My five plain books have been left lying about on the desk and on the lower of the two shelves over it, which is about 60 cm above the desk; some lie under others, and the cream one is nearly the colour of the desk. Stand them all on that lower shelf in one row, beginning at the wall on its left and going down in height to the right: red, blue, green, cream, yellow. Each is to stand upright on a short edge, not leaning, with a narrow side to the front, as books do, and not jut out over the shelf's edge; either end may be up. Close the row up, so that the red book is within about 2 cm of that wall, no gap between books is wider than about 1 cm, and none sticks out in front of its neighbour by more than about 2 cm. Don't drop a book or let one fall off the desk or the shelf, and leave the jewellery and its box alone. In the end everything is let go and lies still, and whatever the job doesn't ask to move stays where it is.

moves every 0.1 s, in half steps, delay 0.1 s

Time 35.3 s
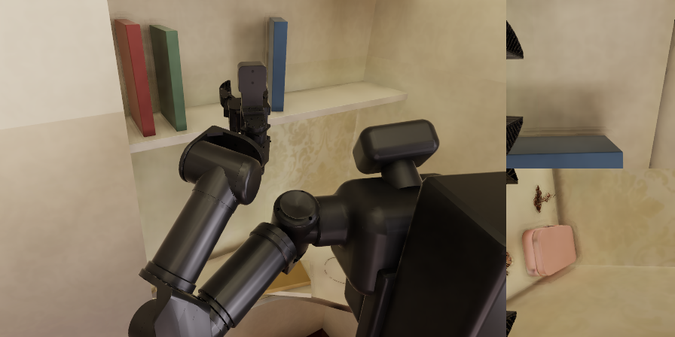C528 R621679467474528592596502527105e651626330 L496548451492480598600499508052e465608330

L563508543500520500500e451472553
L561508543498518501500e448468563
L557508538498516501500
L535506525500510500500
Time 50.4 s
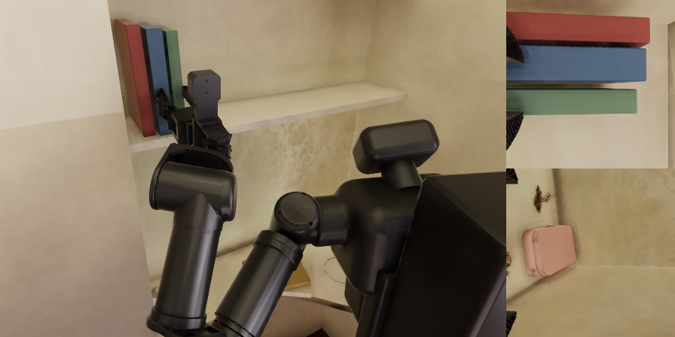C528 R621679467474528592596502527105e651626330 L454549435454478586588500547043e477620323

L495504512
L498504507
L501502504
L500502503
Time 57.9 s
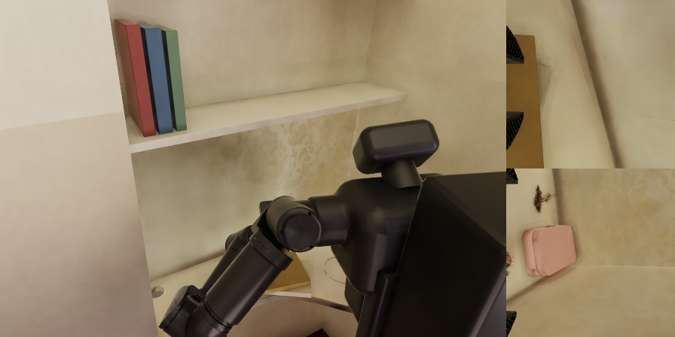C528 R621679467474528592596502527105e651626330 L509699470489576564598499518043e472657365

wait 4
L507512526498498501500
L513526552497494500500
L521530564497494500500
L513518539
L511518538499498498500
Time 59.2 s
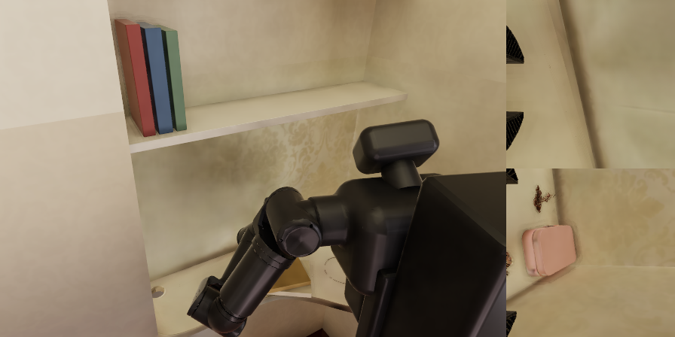C528 R621679467474528592596502527105e651626330 L513711490485578561597500525043e482666381

L501546504
L505528485
L509514471
L511506461
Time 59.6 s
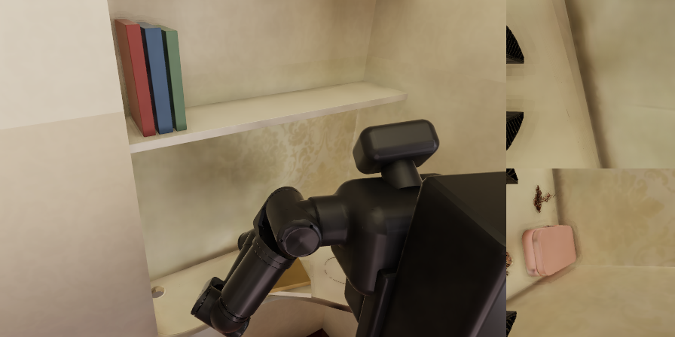C528 R621679467474528592596502527105e651626330 L514718489485578560597500525043e483667380

L509502458
L511504454
L511506454
L512506453
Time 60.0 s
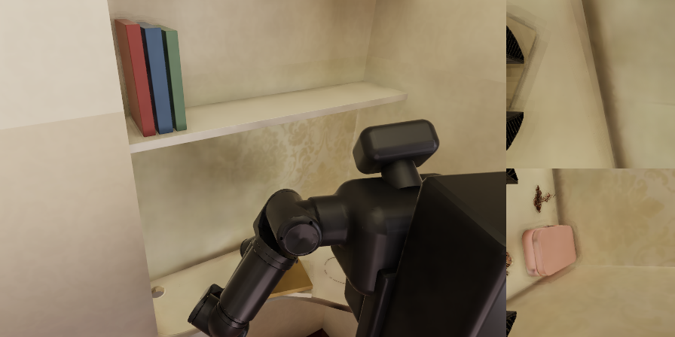C528 R621679467474528592596502527105e651626330 L516717481484578561597499525043e482666373

L509506455
L510508460
L506490479
L502470496
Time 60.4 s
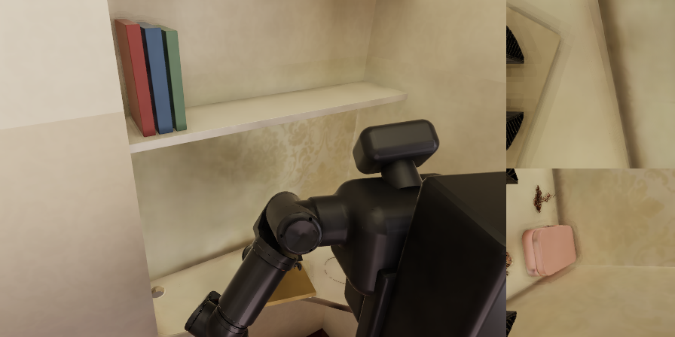C528 R621679467474528592596502527105e651626330 L517717475485579560597500525043e482665368

L505460488508494491500
L509456474518488484500e510486428
L515478450519488479500e513474399
L517490446519486473500
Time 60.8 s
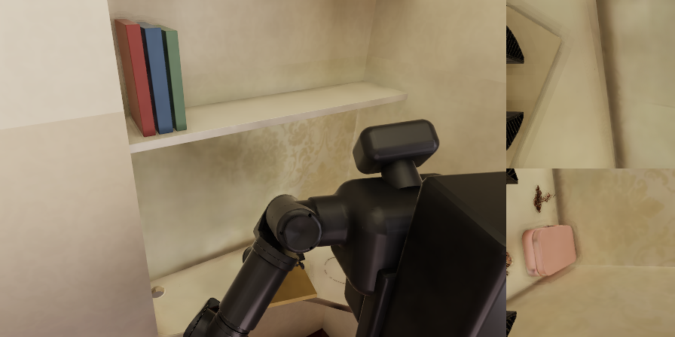C528 R621679467474528592596502527105e651626330 L519708472489573568594487530043e483662358

L516498442516486473500
L517500443516488473500
L516502444516488473500
L513504441515488471500
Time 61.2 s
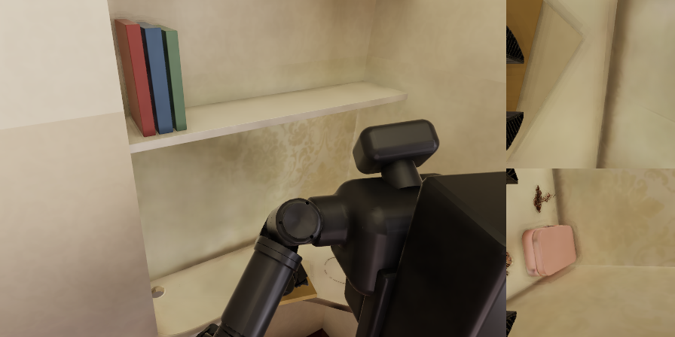C528 R621679467474528592596502527105e651626330 L523706463496563578586463534043e487653339

L511504443515488471500
L510506441515486471500
L510506441515486471500
L510506438515488471500
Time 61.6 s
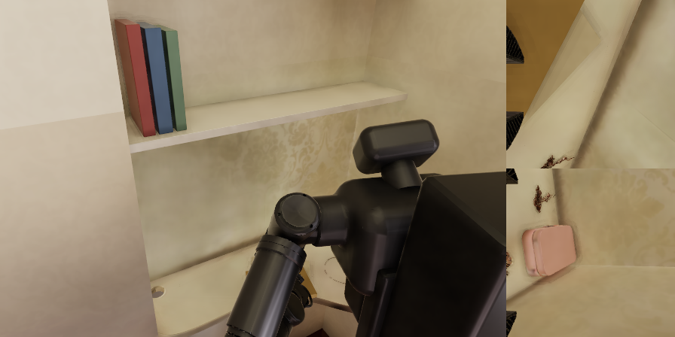C528 R621679467474528592596502527105e651626330 L525705453502551586573440534043e493642325

L509504440516488473500
L509506437516488473500
L509510443515488471500
L506512445515488471500
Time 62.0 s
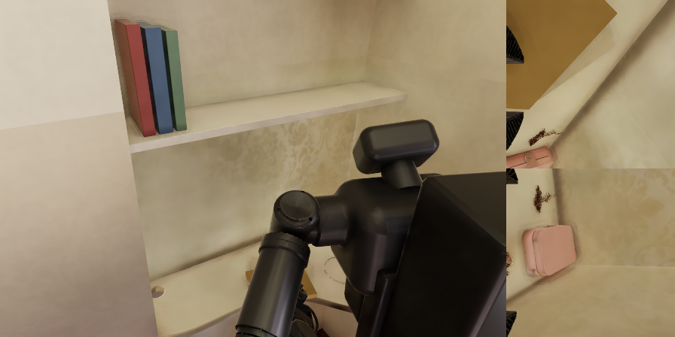C528 R621679467474528592596502527105e651626330 L527704442504537593555422529043e500635318

L505514454516488473500
L505518456516488473500
L503522463518490472500
L501528470518490472500
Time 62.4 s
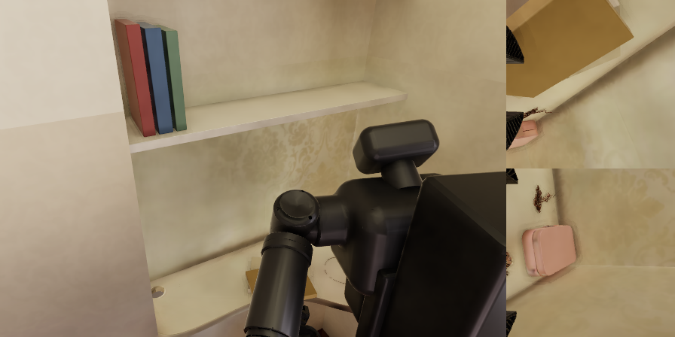C528 R621679467474528592596502527105e651626330 L528707433503521598532407519043e506635317

L496534483516488473500
L495538488516488473500
L496540498518490472500
L494544502519490473500e503556537
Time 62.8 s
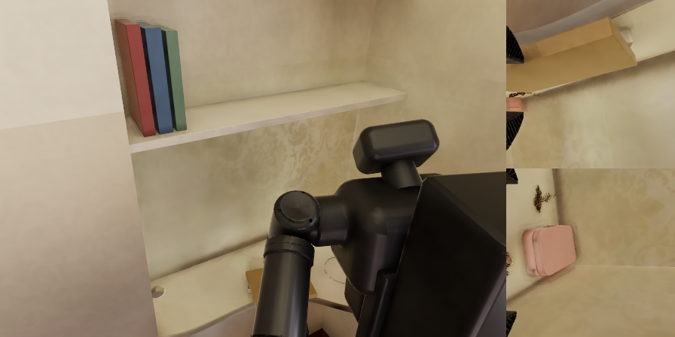C528 R621679467474528592596502527105e651626330 L527714430498509600513401509043e509641320

L494536524516492479500e494556542
L498528538511496485500
L497514537509498489500
L498508528
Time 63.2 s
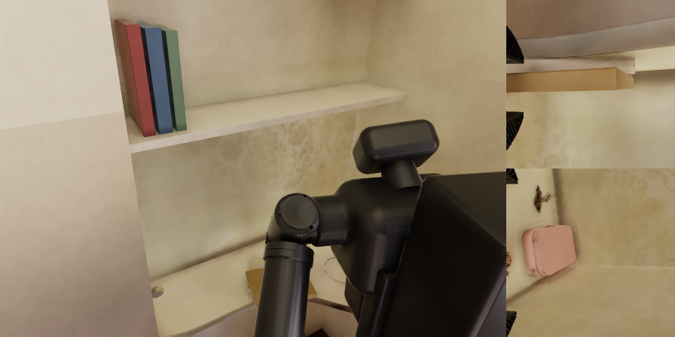C528 R621679467474528592596502527105e651626330 L526719436494500600500400500043e509650326

L498502525
L498500523e482512516
L500500518e476512515
L502500517
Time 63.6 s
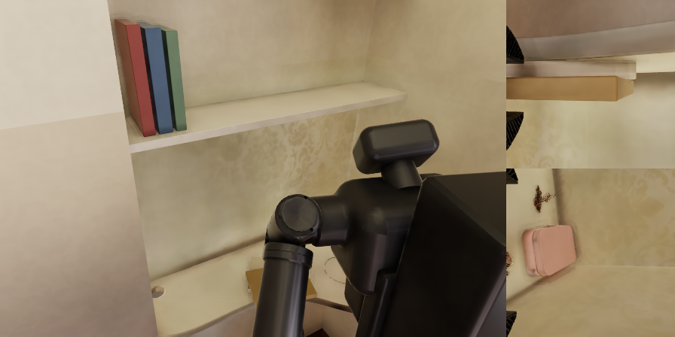C528 R621679467474528592596502527105e651626330 L525720440494500600500400500043e508653329

L500500516
L497500515
L499500514
L499498508
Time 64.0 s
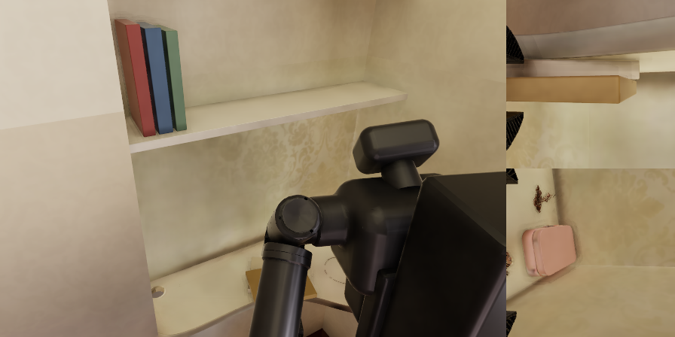C528 R621679467474528592596502527105e651626330 L526720443494500600500400500043e507654331

Le490502503
Le490500503
hold
hold
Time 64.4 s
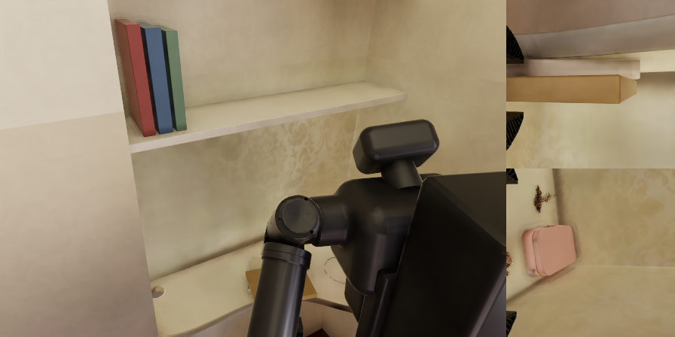C528 R621679467474528592596502527105e651626330 L526720443494500600500400500043e506655331

hold
hold
L500500500500500500460
L500500500500500500460
L500500500500500500467
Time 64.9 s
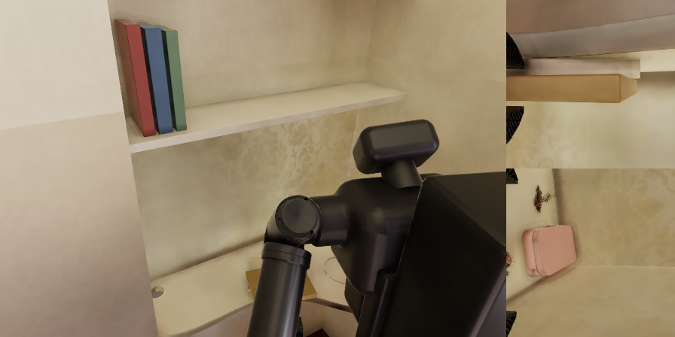C528 R621679467474528592596502527105e651626330 L526720443494500600500400500018e506655331

L500500500500500500483
L500500500500500500483
L500500500500500500483
L498474501
L498448504498502501490
L498426523498516504490
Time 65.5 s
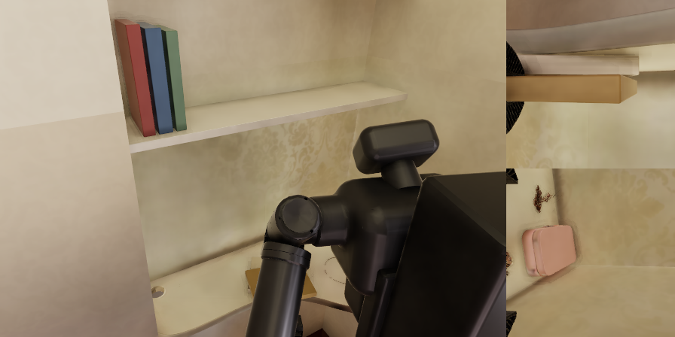C528 R621679467474528592596502527105e651626330 L525716444494501600500400501018e501652331

L494418539497526505490
L487410553498532510490
L491410557498536510490
L493408556498536510490
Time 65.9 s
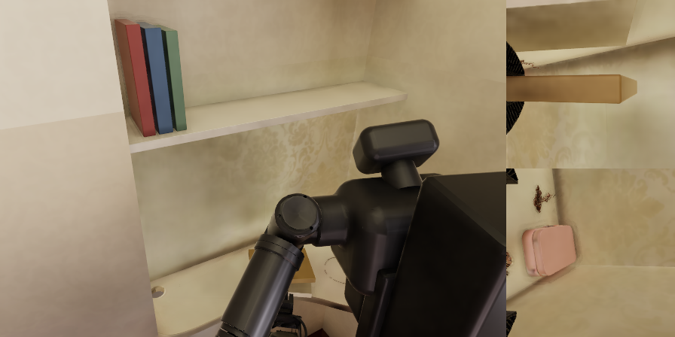C528 R621679467474528592596502527105e651626330 L523699455519508598507400507018e480641334

L493408553496536511490
L495406544496536514490
L497402537499536517490e403408559
L505400525500534518490e422394554
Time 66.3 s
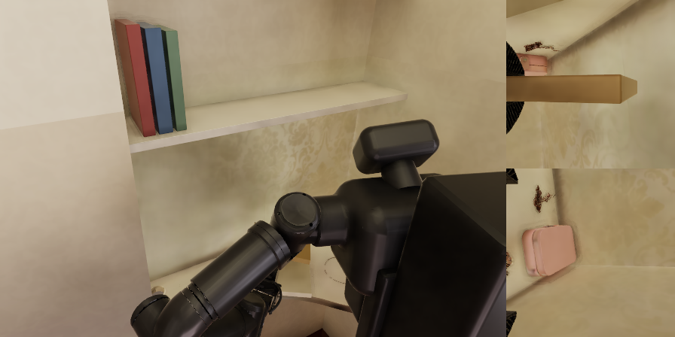C528 R621679467474528592596502527105e651626330 L522683462539515591517402508018e462627342

L504398517498534520490
L512398505498534523490
L510394499500532524490
L505388493504530526490
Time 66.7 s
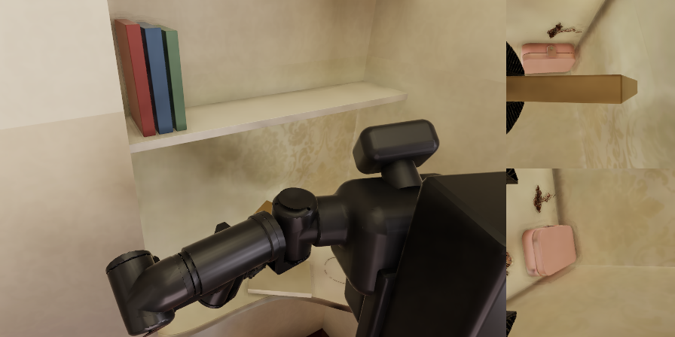C528 R621679467474528592596502527105e651626330 L525664464557524578532406506018e454611345

L502390487506528529490
L502390475511526528490
L501392465513526528490
L499398456518522530490
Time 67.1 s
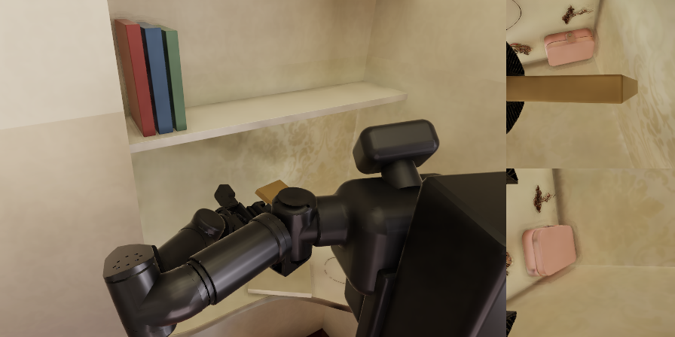C528 R621679467474528592596502527105e651626330 L526643458567533567549413494018e459606337

L497400450522520531490e534506457
L495406439522516529490e543516452
L492406436525514529490
L490412433526510528490
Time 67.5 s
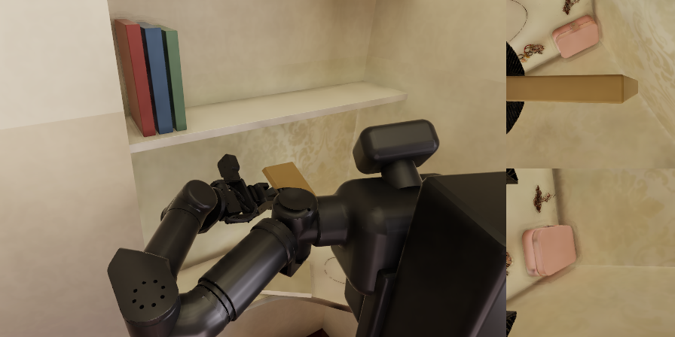C528 R621679467474528592596502527105e651626330 L526624444568538562563427475018e467607329

L488414431528508526490
L479408439528504523490
L473402444528502521490
L467398452530496516490
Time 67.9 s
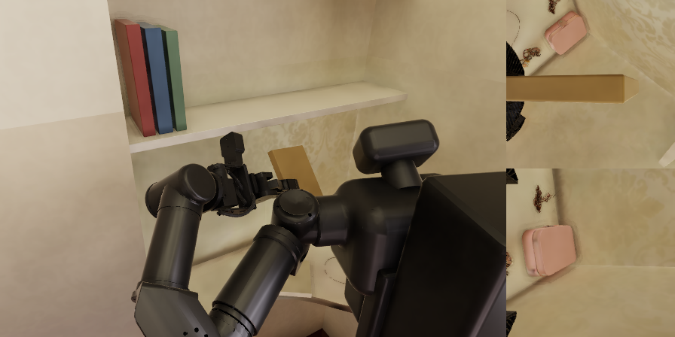C528 R621679467474528592596502527105e651626330 L524607430566538565572444460018e475611322

L466396458530494514490
L463392466529490512490
L460390471529488509490e527478479
L453392479528484508490e533472474
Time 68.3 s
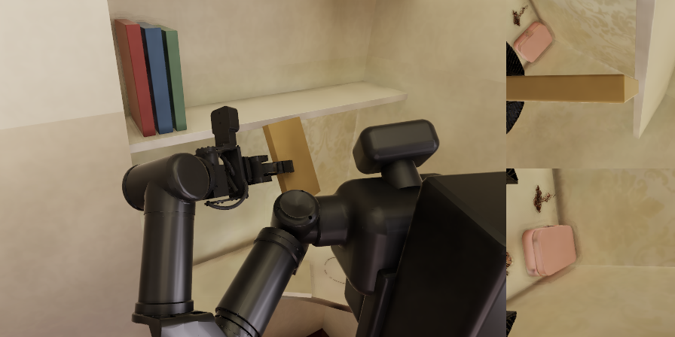C528 R621679467474528592596502527105e651626330 L517585422560529575578458453018e478612320

L450394485528480508490
L448394492526478509490
L446392496526476509490e530464480
L443402504522472510490e540454476
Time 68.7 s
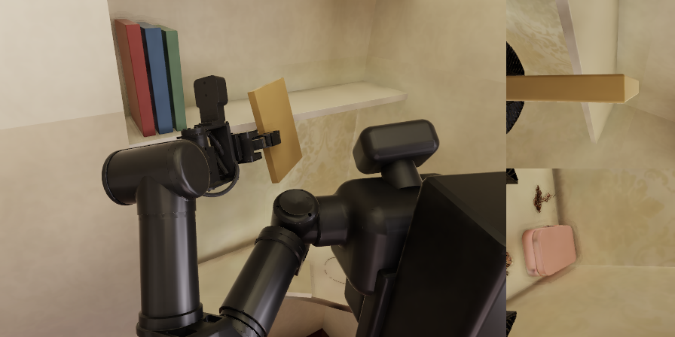C528 R621679467474528592596502527105e651626330 L507565420547517587587472459018e483606316

L441412508517466514490
L441426514510466515490
L443434517509466516490
L443446523503464516490
